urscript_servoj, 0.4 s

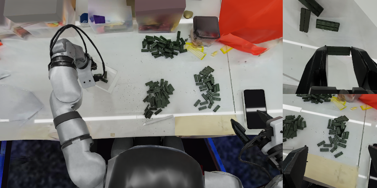R joints 21 -38 -69 -49 27 74 72, 168 -273 200, 73 34 -59, 40 -92 -3, 80. L joints -85 46 -94 75 57 -72 -8, 324 264 37, 7 0 -100, -35 94 -3, 31. Camera 126 36 711, 17 2 -99, 9 -100 0
servoj([0.3683, -0.6659, -1.2084, -0.8569, 0.4728, 1.2839, 1.2635]) # right
rq_move(0) # right
servoj([-1.4798, 0.8072, -1.6472, 1.3142, 0.9881, -1.2518, -0.1472]) # left
rq_move(157) # left

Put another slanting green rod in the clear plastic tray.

servoj([-1.4446, 0.7388, -1.7073, 1.4234, 1.0560, -1.2300, -0.0303]) # left
rq_move(255) # left
